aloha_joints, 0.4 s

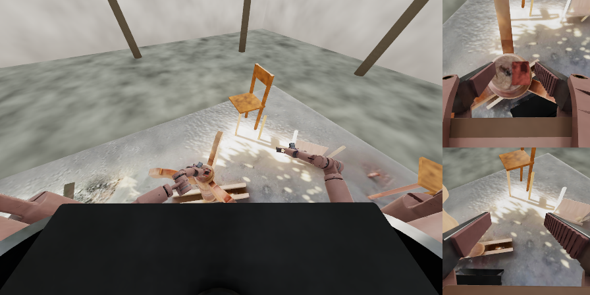R joints -101 85 115 -96 31 45 -15, 574 -442 942, 72 2 -69, 0 -100 -4, 81. L joints -88 -118 117 -64 39 39 -32, 474 120 827, 51 -25 -82, -45 -89 0, 65. Torso joints 325. Base. Camera 61 -1 1657, 59 -1 -81, 0 -100 0
[-1.535, -2.062, 2.049, -1.122, 0.686, 0.687, -0.564, 0.80, -1.762, 1.480, 2.011, -1.680, 0.545, 0.788, -0.262, 1.00, 0.325, 0.000, 0.000, 0.000]

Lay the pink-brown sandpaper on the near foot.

[-1.608, -2.053, 2.055, -0.877, 0.836, 0.552, -0.807, 0.79, -1.762, 1.481, 2.011, -1.680, 0.545, 0.788, -0.262, 1.00, 0.325, 0.000, 0.000, 0.000]
